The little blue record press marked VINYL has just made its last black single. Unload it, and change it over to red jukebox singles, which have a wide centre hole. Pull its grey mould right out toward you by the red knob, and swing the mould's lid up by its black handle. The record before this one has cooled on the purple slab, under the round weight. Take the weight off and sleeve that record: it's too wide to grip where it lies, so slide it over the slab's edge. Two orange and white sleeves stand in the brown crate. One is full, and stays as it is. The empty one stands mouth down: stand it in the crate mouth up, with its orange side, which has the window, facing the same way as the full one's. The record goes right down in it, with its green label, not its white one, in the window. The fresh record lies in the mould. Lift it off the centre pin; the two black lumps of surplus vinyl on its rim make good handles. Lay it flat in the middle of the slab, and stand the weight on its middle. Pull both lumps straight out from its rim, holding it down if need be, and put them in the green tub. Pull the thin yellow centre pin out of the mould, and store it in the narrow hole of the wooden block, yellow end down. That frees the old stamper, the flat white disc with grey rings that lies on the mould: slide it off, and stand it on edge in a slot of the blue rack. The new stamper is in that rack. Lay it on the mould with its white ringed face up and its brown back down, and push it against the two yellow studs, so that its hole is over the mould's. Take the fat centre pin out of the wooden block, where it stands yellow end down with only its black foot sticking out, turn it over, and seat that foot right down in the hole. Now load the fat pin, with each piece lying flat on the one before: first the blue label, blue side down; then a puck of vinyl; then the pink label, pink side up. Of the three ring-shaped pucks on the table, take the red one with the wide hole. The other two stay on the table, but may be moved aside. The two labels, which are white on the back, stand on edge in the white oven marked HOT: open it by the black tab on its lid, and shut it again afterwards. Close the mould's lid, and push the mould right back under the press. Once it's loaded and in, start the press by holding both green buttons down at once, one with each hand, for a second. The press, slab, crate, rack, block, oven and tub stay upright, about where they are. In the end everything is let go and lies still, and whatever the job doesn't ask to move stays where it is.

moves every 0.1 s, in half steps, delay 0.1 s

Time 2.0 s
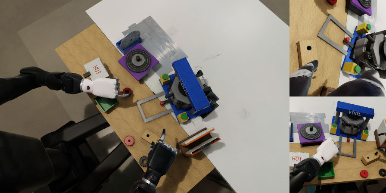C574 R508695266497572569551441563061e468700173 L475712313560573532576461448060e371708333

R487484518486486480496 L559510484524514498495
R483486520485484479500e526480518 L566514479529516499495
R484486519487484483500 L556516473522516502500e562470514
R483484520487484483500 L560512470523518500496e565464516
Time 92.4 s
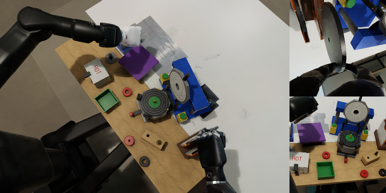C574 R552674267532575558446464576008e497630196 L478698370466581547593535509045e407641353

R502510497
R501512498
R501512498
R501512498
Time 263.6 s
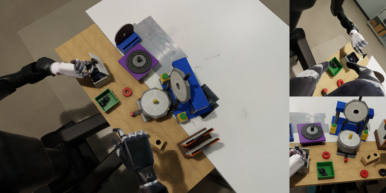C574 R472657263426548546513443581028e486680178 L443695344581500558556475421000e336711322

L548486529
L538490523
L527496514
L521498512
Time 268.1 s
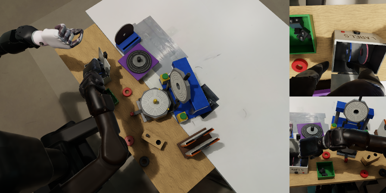C574 R443709333508599510440496580028e471659252 L440659357581500558556474421000e332683349

R480510521500496493500e478466529
R491504518501498491500
R491502518500498493500
R489506514499496495500
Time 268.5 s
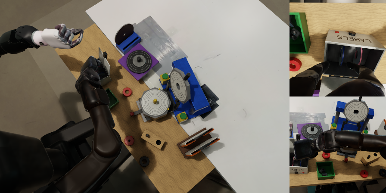C574 R441711336512599509439500579028e468655256 L440659357581500558556474421000e332683349

R486506515500496496500e480478521
R487506513500496496500e482474519
R497500510
R496496507
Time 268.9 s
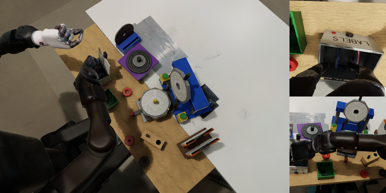C574 R440713338515598509437502578028e465653259 L440659357581500558556474421000e332683349

R495498504
R496500502
R496500502
R496500502
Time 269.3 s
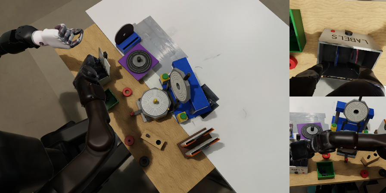C574 R440712338515598509437502578028e465652259 L440659357581500558556474421000e332683349

hold
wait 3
R502512501
R503526502
R504536500
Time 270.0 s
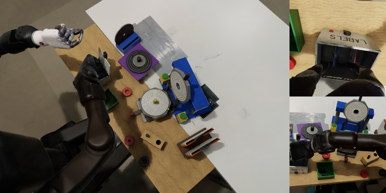C574 R440714339515598510437501578028e464653260 L440659357581500558556474421000e332683349

R504540500
R503530499e491502507
R500522500e491494507
R502506501
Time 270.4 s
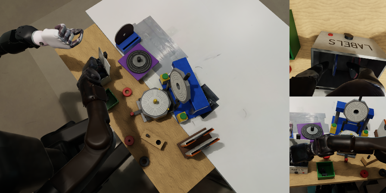C574 R440720339514599510437501577028e463655260 L440659357581500558556474421000e332683349

R503502499
R504502498498500499473
R504502498498500499473
hold
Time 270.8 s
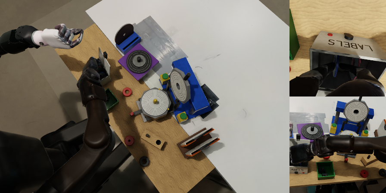C574 R440720339515598509437502578002e462654261 L440659357581500558556474421000e332683349

hold
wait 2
R500474500
R500450500
R501432503
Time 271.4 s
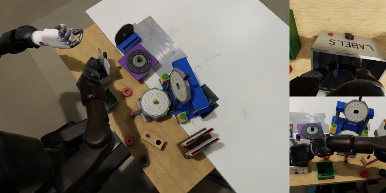C574 R440717339515599508437503578002e463652261 L440659357581500558556474421000e332683349

R504426505
R506428501
R508428502e508436498
R508454502e503454499
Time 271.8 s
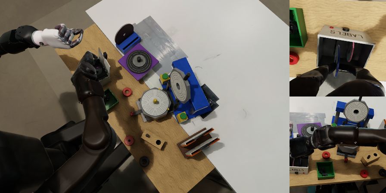C574 R439704339513599508437502578002e465644260 L440659357581500558556474421000e332683349

R511476504503500495500
R504494500
hold
hold
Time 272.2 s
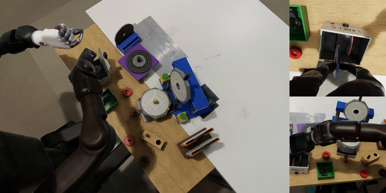C574 R440701339515598509437502577002e465640260 L440659357581500558556474421000e332683349

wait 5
R504496493501504514500
R508494486501508526500
R517492482502510532500
R520494482500510531500
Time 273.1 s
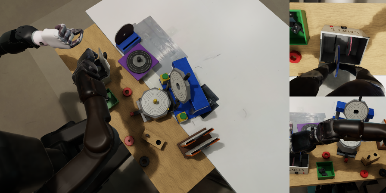C574 R441700338502599510440493580002e469642257 L440659357581500558556474421000e332683349

R520494479500512535500
R520494479501512540500
R521496477501514540500e539520458
R523498477501514538500e536520459
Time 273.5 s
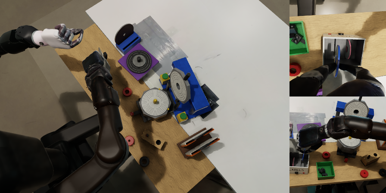C574 R442698334476596512450478583002e476646250 L440659357581500558556474421000e332683349

R525496478501514533500
R521496477503514534500
R518496478503514534500
R518498478503516534500
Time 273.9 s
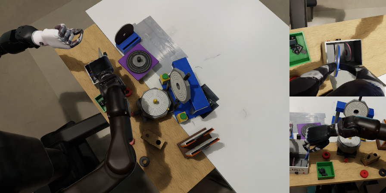C574 R445696331457589516464467587002e481651243 L440659357581500558556474421000e332683349

R518498478503516534500
R518500478502516536500
R520500479501516533500
R520500479501518533500
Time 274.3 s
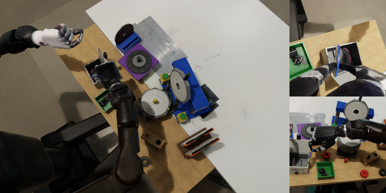C574 R448694327440577523481459589002e485657236 L440659357581500558556474421000e332683349

R518500478503518534500
R518500478503518534500
R520502479501520533500
R521502480501520533500
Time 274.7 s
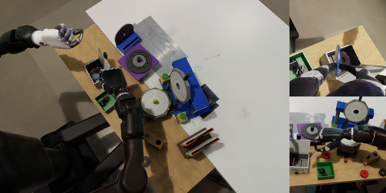C574 R450693324427561532502455589002e487665228 L440659357581500558556474421000e332683349

R520504479501518533500
R521506480501520533500
R520506482500520531500e491556457
R520506482500520531500e488558458
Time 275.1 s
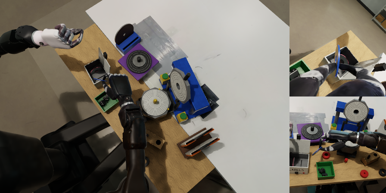C574 R454692322421544543523456587002e487672221 L440659357581500558556474421000e332683349

R518510481501520533500
R520512482498520534500
R522508483499522532500
R522506483500522531500
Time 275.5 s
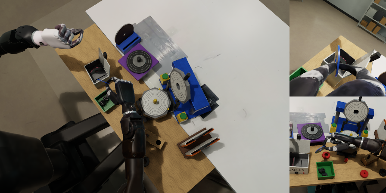C574 R458692319420527554543463582002e485681214 L440659357581500558556474421000e332683349

R517506482499520529500
R516508484497518524500
R513506487499514521500
R512504488500512519500
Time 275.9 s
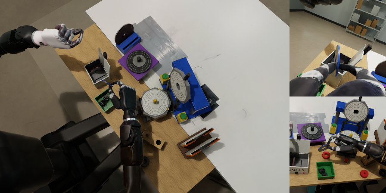C574 R461692317424514563558472576002e483686209 L440659357581500558556474421000e332683349

R513504489498514520500
R513502489498514520500
R510502492499510513500
R505502496501504505500
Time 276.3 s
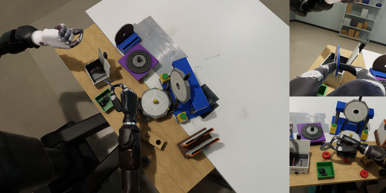C574 R463693315428507569567480571002e481689206 L440659357581500558556474421000e332683349

hold
hold
hold
R508498495499508513500
R515498490497518524500
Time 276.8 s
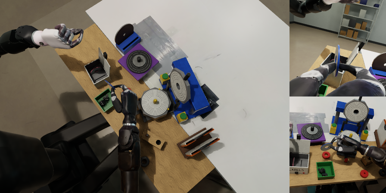C574 R464692315429505570569481570002e480690205 L440659357581500558556474421000e332683349

R518502485497522528500
R517506482496520530500
R517508482494520529500
R516506484492522528500e498506480
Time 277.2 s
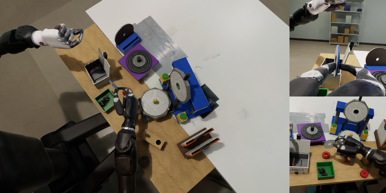C574 R469692313442493581581499558002e478694201 L440659357581500558556474421000e332683349

R516502484494522529500e503498483
R516502484492520525500
R519500484492520525500
R518500485494520526500
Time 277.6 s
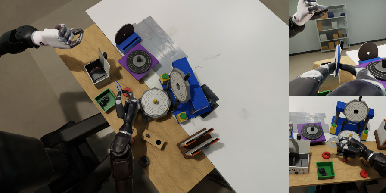C574 R473692310458487590588519544002e477695198 L440659357581500558556474421000e332683349

R517502487492518528500e507492492
R514502488492518528500e515484495
R519496488492518525500
R524490487493520524500
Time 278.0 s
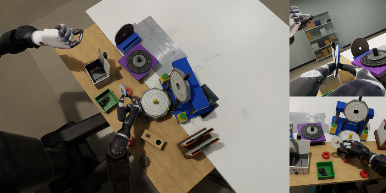C574 R477693307474486595587540530002e477695197 L440659357581500558556474421000e332683349

R522494490492518525500e515482502
R520500491491516527500e521474503
R524498491490516524500
R531492491490518524500
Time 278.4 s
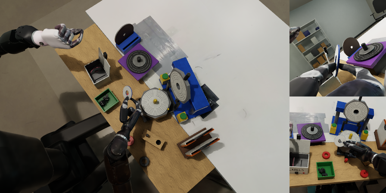C574 R481694305489490599580559515002e479692198 L440659357581500558556474421000e332683349

R529494494489516526500e524468510
R528496496489516526500e532458510
R535494496488516523500
R538494495488514523500
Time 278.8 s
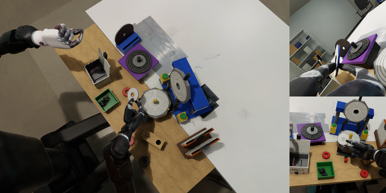C574 R486695303501498600566575501002e483687199 L440659357581500558556474421000e332683349

R538498495489514526500
R541498494489516526500e532444505
R540500496489514526500e537434504
R548494494487512522500
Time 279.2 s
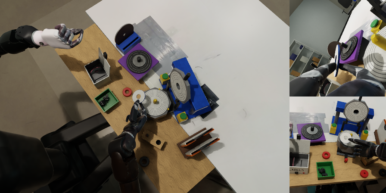C574 R491698301509508599547587488002e487681201 L440659357581500558556474421000e332683349

R551490496487512525500
R547496495488512528500
R533494499492508516500e523448504
R532494498493506512500e521444503
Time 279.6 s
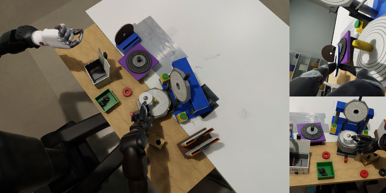C574 R498699300514519597529593478002e491672202 L440659357581500558556474421000e332683349

R533494496492506514500
R534492497495508513500
R521494501498504508500e512458503
R514496499496502507500e514452504
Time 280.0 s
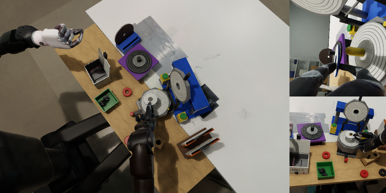C574 R501700300514524596518595474002e494665203 L440659357581500558556474421000e332683349

R523492497494502506500
R526488499497504510500
R521494501496504511500
R518498501497504510500e508460510
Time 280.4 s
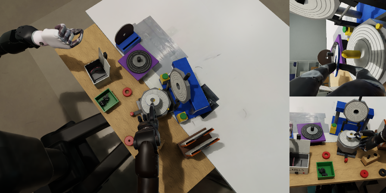C574 R505700299514530595511594469002e495660203 L440659357581500558556474421000e332683349

R511496502e508464507
R511490502
R508488502
R503494502
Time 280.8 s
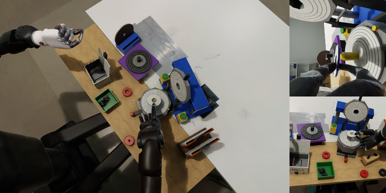C574 R506700299514531594509594468002e496656204 L440659357581500558556474421000e332683349

R503496502
R503496502
hold
hold
hold
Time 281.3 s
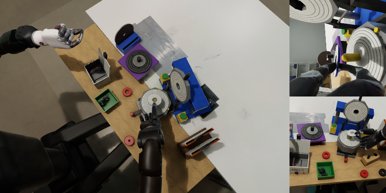C574 R506700299514530594509594469002e496656204 L440659357581500558556474421000e332683349

hold
R503504502
R507508504
R509510505
R502508504e500490507
R498506503e501490505
